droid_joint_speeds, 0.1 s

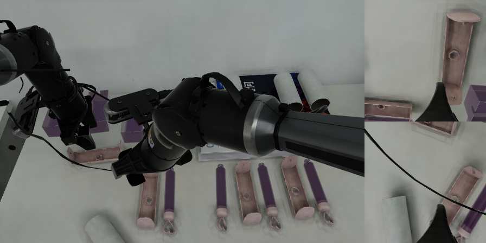R joints 54 117 -95 -4 46 25, 311 103 127, 29 33 -90, 52 -84 -14, 58. L joints -3 118 -95 -11 69 -96, 420 241 85, 2 -17 -98, 99 12 0, 50. Camera 12 29 565, 67 3 -74, -1 -100 -4

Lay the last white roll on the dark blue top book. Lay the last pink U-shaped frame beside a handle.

[0.26, 0.00, 0.13, 0.01, -0.07, 0.08, 0.41, 0.00, 0.00, 0.00, 0.00, 0.00, 0.00, 0.50]
